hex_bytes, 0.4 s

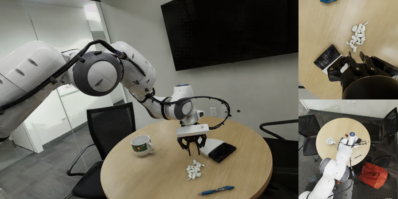R 109 505 749, 0 100 0, -99 0 15, 40. Camera 560, -6 25 97, 97 23 0

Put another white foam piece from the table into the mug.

7EC82490C8008008008AD
